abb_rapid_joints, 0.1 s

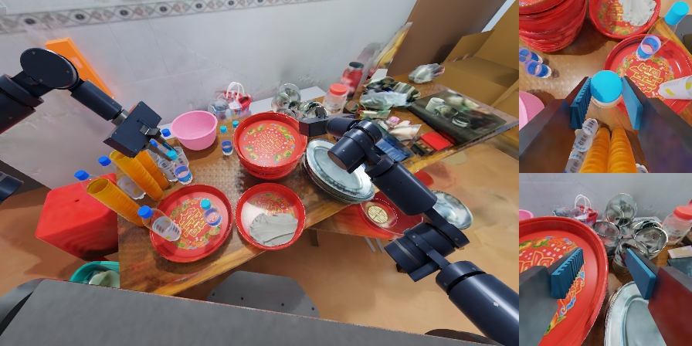R joints 151 -99 40 63 9 -58 -146, 763 -114 285, 81 31 -50, 37 -93 2, 45. L joints -149 -44 143 -92 -91 84 53, 538 366 272, 4 -50 -87, -100 1 -5, 30. Torso joints 555. Base. Head 7 53. Camera 154 11 715, 60 7 -79, 12 -99 0
T_ROB_R: MoveAbsJ [151.3,-99.4,40.2,62.6,9.1,-58.1,-146.4], vmax, fine, tool0;
T_ROB_R: g_MoveTo 44.5;
T_ROB_L: MoveAbsJ [-149.3,-44.1,142.8,-92.0,-91.3,83.6,53.1], vmax, fine, tool0;
T_ROB_L: g_MoveTo 30.1;
Set_torso [554.5];
Set_base [0.0,0.0,0.0];
Set_head [6.7,52.6];

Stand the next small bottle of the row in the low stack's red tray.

T_ROB_R: g_MoveTo 43.7;
T_ROB_L: MoveAbsJ [-148.9,-37.3,142.7,-100.7,-98.4,88.4,61.3], vmax, fine, tool0;
T_ROB_L: g_MoveTo 0.0;
Set_head [6.7,52.5];
